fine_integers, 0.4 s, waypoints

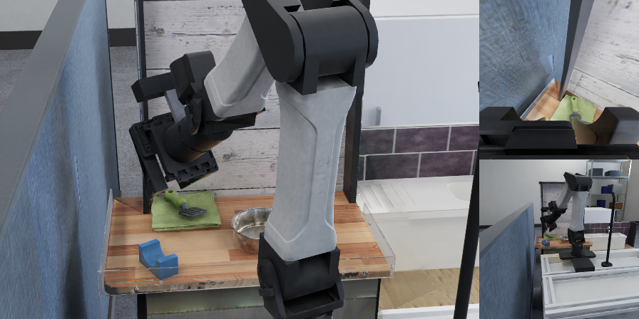R 341 147 71, 68 42 -60, 54 -84 1, 56. Camera -683 144 582, 91 -9 -41, -10 -99 0
34148,14733,7110,-25079,-7354,-12537,5586

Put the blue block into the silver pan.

22120,15369,6402,-28196,-6301,-8806,5556
